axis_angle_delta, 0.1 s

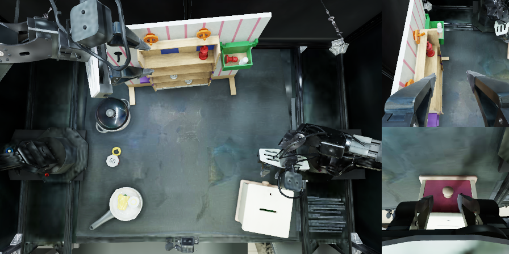R -62 -277 100, -61 14 -78, -19 -98 -3, 39. L 192 79 434, 12 -82 -56, -99 -14 -2, 39. Camera 15 -2 855, 11 -1 -99, 0 -100 1

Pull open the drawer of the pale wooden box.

right position: -0.7 -0.2 -0.8; rotation: -0.52 0.71 0.47 2.1; gripper: 4.0
left position: 0.0 0.0 0.0; rotation: 0.03 -0.23 0.97 0.1; gripper: 3.9
